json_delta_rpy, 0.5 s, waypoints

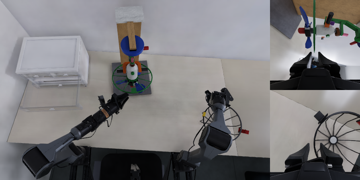R 318 -480 112, 13 -32 -94, -90 -43 2, 32. L 287 46 262, 72 -67 -18, 26 2 96, 19. Camera -6 -3 1088, 37 0 -93, 6 -100 2

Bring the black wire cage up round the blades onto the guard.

{"right": {"position": {"x": 5.7, "y": -7.1, "z": -23.4}, "rotation": {"roll": 0.0, "pitch": -1.1, "yaw": -0.6}, "grip": 0.32}, "left": {"position": {"x": 0.1, "y": 0.0, "z": 0.1}}}
